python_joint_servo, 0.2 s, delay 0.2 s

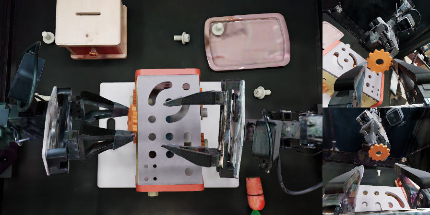R joints -3 -10 47 -4 -39 -11, 22 -5 278, 3 100 1, 97 -4 22, 61. L joints 0 -28 51 -24 -14 -19, 27 64 288, 12 -98 -17, -70 -20 68, 49. Camera 1 4 698, 12 1 -99, 0 -100 -1
right.servo_j([-0.060, -0.170, 0.826, -0.071, -0.679, -0.187])
right.gripper.move(0.061)
left.servo_j([0.005, -0.482, 0.882, -0.417, -0.236, -0.328])
left.gripper.move(0.049)

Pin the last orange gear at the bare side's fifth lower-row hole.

right.servo_j([-0.066, -0.049, 0.831, -0.072, -0.970, -0.220])
left.servo_j([-0.017, -0.483, 0.882, -0.439, -0.273, -0.313])
left.gripper.move(0.006)
